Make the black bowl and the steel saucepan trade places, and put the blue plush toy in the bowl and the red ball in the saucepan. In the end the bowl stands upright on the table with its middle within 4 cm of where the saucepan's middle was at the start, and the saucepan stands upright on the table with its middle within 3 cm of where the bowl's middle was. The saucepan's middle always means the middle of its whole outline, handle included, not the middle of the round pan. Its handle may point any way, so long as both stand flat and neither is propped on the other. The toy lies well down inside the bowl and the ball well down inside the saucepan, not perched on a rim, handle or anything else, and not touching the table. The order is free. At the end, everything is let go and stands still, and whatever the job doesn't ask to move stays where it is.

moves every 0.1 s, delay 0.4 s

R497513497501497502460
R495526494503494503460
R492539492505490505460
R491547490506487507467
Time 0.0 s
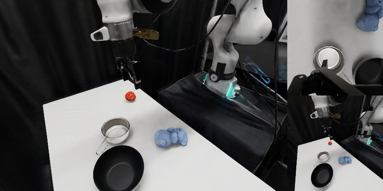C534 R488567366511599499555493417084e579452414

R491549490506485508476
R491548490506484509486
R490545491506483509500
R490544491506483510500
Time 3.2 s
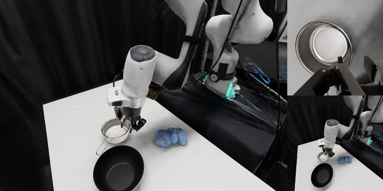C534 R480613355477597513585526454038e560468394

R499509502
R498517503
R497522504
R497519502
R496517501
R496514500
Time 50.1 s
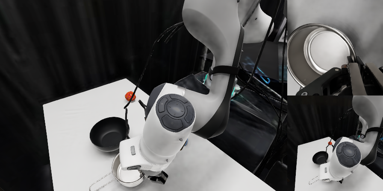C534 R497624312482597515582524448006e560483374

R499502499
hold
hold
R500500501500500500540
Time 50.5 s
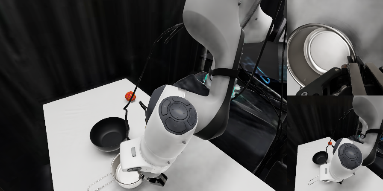C534 R496625311479597515581526448006e561483373

R500500501500500500540
R500500501500500500540
R501500501500500499540
R501500501500500499540
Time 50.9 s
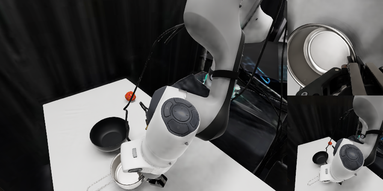C534 R496625311478596514581527448007e561484372

R501500501500500499540
R501500501500500499539
R501500501500500499530
R501500501500500499521
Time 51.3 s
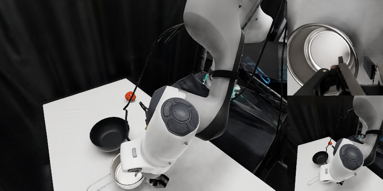C534 R496625311478596514581527448040e561484372

R501500501500500499512
hold
hold
R502500500
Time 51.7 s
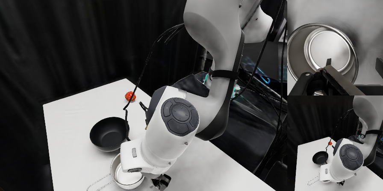C534 R496625311478596514581527448077e561484372

R502500500
R502500500
hold
hold
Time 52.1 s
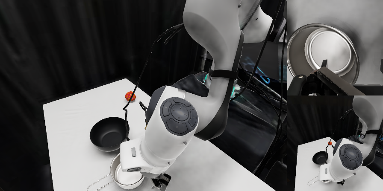C534 R495625311478596514581527448084e561484373

hold
R504486500
R508472499
R515465508500504499500
R522461521499508498500
R527467535498514496500
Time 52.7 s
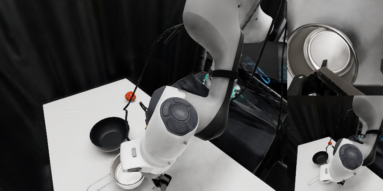C534 R496625311478597514581526448084e561483373

R531473545497519495500
R532480551497523495500
R532485551496526495500
R532488549494527496500
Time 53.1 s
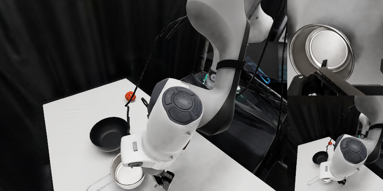C534 R498619311480597513580524445084e563479376

R531490546493528496500
R530490545491528497500
R529491545491529498500
R527490542491527499500
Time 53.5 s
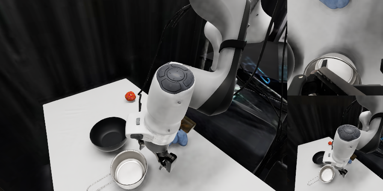C534 R505615324489598514568518429084e565471383

R525490538492523500500
R522490531494520500500
R516491521495514501500
R513491516496511501500
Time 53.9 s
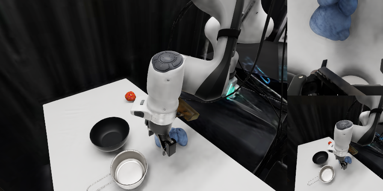C534 R512614336498600509548509413084e568465390

R511492513496510502500
R510493513497509502500
R509493512497508502500
R508493511497508502500
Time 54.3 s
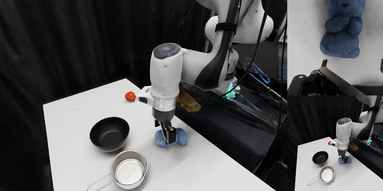C534 R516613346501600505533504406084e570461396

R507493510497507502500
R506493509498507502500
R506493509498507502500
R504494506498506502500
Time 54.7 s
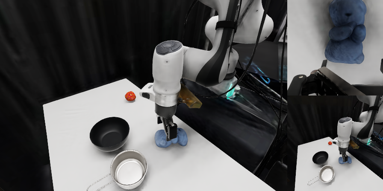C534 R519613349501600503528502404084e572459398

R503494504498505502500
R502494502498504502500
R501494500498504502500
R501494500498503502500
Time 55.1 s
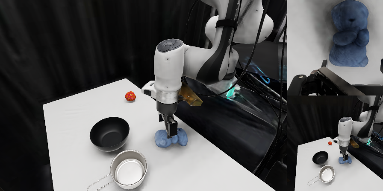C534 R520613352502600502524501403084e573458400

R501494500499503502500
R501495501499503501500
R501496501
R500498500
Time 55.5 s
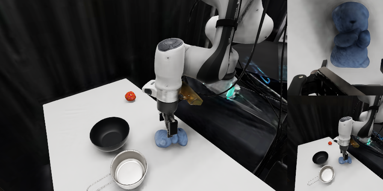C534 R521613353502600501523501403084e573457400

hold
hold
hold
hold
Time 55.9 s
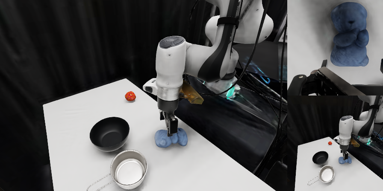C534 R521611353501600500520500402084e574457401

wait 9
R501514499
R502526498
R501535498
R501537499
R499534498
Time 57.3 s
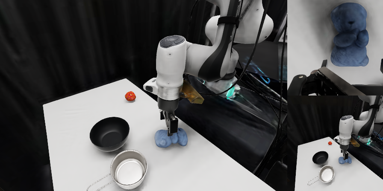C534 R521611353500600500520500402084e574457401

R497523497
R495517496
R495513496
R496512496
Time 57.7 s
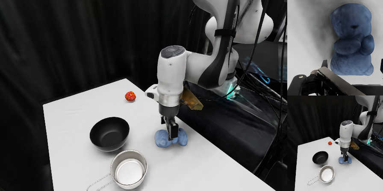C534 R522620353501600500520500402084e570460397

R496512496
R497512497
R496512497
R497511497
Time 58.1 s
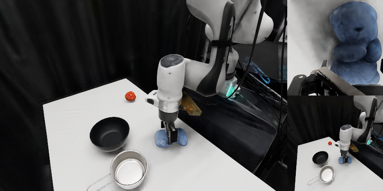C534 R522625353501600500520500402084e566464394

R496509497
R496506497
R496503497
R497502497
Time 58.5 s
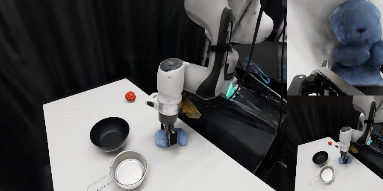C534 R522628353501600500520500402084e564466392

R497501497
R498500498
R498500498
R499500499
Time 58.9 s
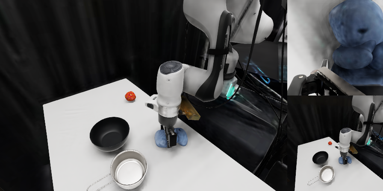C534 R522630353501600500520500402084e563467391

hold
hold
hold
R501500500500499500460
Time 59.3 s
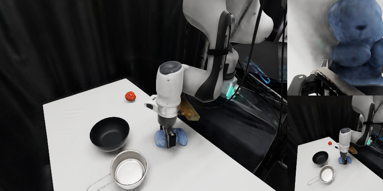C534 R521630352501600500520500402084e563467390

R501500500500499500460
R501500500500499500460
R501500501500499500460
R501500501500499500460
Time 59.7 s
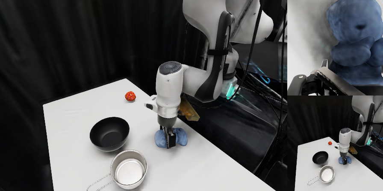C534 R521630352501600500520500402083e563468390

R501500501500499500460
hold
hold
hold
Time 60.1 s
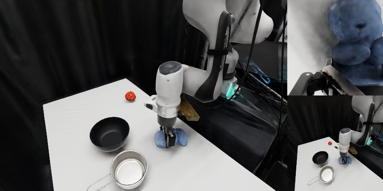C534 R521630352500600500520500402072e563468390

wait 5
R501486501
R501471501
R501471501
R502473502
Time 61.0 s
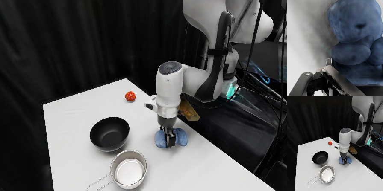C534 R521630352500600500521500402072e563467391

R504480503
R505486504
R505490504
R504491504
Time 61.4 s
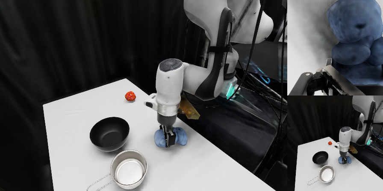C534 R520627351499600499521499402072e564466392

R502491503
R501492502
R500495501
hold
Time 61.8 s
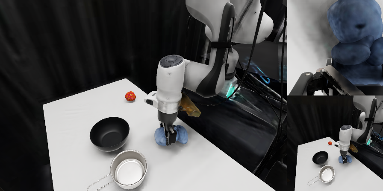C534 R521625352500600499521499402072e566464393

hold
R500502500
R499502500
R499502500
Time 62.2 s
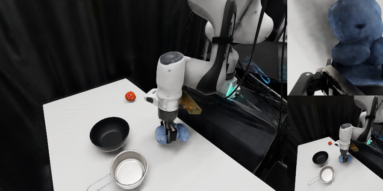C534 R521623352500600500521499402072e567463395

R499502499
R499502499
R499502499
R499502499
R499502499
R499502499
R499502499
R499502499
R499502499
R498501499
R498501499
R498500499
R498500498
R490489499
R482478500
R472471502
R466467505
R461467507
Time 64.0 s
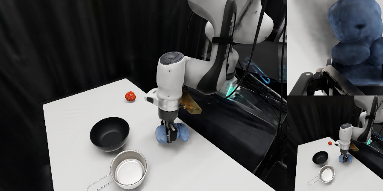C534 R522623353501600500521500402072e567462395

R459469508
R459473508
R459476508
R459477507
